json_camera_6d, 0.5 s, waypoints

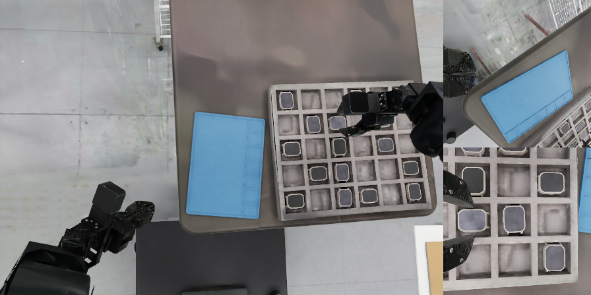R 332 -74 1027, -32 13 94, -7 -99 11, 44. L -174 145 899, 39 -18 90, 82 52 -25, 0. Camera 843, 14 -12 -98
{"right": {"position": [0.332, -0.074, 1.027], "rotation": [-0.944, 0.031, -0.327, -0.072, -0.991, 0.112], "gripper": 0.044}, "left": {"position": [-0.174, 0.145, 0.899], "rotation": [0.423, -0.837, -0.347, 0.819, 0.517, -0.248], "gripper": 0.000}}

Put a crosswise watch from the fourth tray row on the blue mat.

{"right": {"position": [0.332, -0.070, 1.039], "rotation": [-0.948, 0.024, -0.318, -0.064, -0.991, 0.115], "gripper": 0.028}, "left": {"position": [-0.174, 0.145, 0.899], "rotation": [0.422, -0.837, -0.347, 0.819, 0.516, -0.249], "gripper": 0.000}}
